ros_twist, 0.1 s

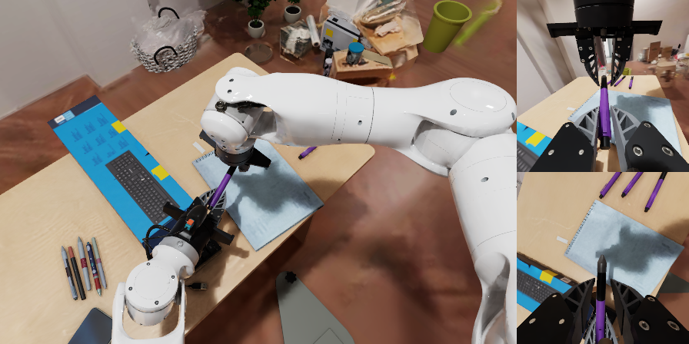R 493 -206 144, 21 -8 -97, -88 -44 -16, 27. L 468 -146 131, 47 -84 -27, -88 -43 -18, 14. Camera 155 2 763, 40 -34 -85, -64 -77 0

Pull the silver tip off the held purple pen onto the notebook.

right_twist: {linear: {x: 0.036, y: -0.076, z: 0.005}, angular: {x: 0.24, y: 0.22, z: 0.02}}
right_gripper: {position: 0.028}
left_twist: {linear: {x: 0.000, y: 0.000, z: 0.000}, angular: {x: 0.00, y: 0.00, z: 0.00}}
left_gripper: {position: 0.000}
